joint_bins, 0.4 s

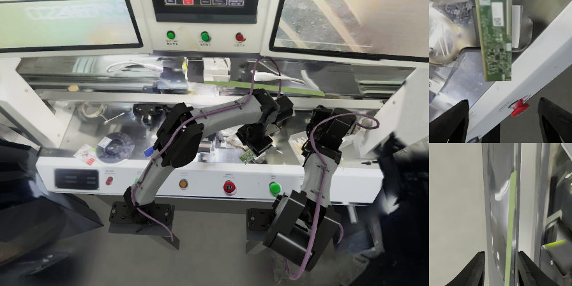R joints -28 56 28 6 -16 80, 319 -346 204, 91 -17 -37, -37 1 -93, 25. L joints -58 127 113 -76 -1 -10, 227 -133 101, 0 2 -100, -75 -66 -1, 57. Camera -178 -31 857, 48 3 -87, 5 -100 -1

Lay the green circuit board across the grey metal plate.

128 128 128 128 128 128 74 128 129 128 128 128 128 164
